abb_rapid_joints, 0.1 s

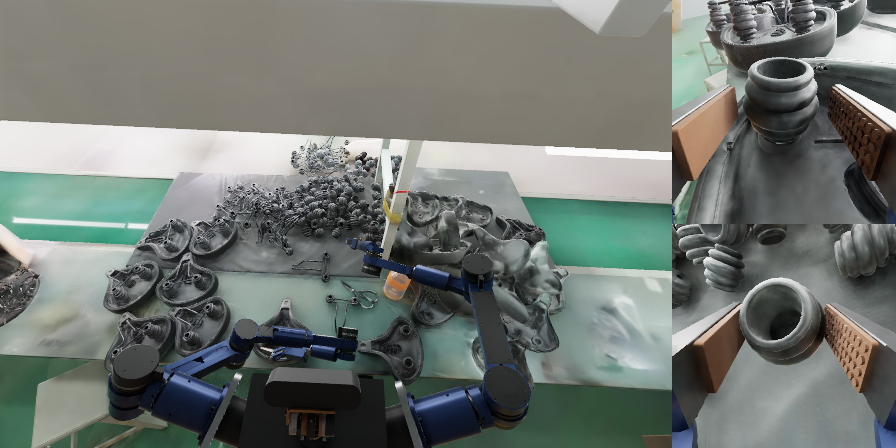R joints -9 72 -65 -125 -46 -89, 693 -115 91, 59 17 -79, -8 -96 -27, 49. L joints 23 127 -33 133 -133 31, 229 224 71, 20 93 -32, 95 -26 -16, 58. Camera -78 -25 1224, 62 1 -79, 4 -100 3
T_ROB_R: MoveAbsJ [-9.2,72.1,-65.0,-124.7,-45.7,-89.5], vmax, fine, tool0;
T_ROB_R: g_MoveTo 49.1;
T_ROB_L: MoveAbsJ [23.2,126.6,-33.4,132.7,-133.4,30.8], vmax, fine, tool0;
T_ROB_L: g_MoveTo 58.4;

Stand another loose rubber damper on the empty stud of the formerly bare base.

T_ROB_R: MoveAbsJ [-6.6,66.4,-77.9,-124.1,-47.0,-89.3], vmax, fine, tool0;
T_ROB_R: g_MoveTo 38.4;
T_ROB_L: MoveAbsJ [19.3,126.9,-34.5,128.9,-134.7,30.9], vmax, fine, tool0;
T_ROB_L: g_MoveTo 58.7;
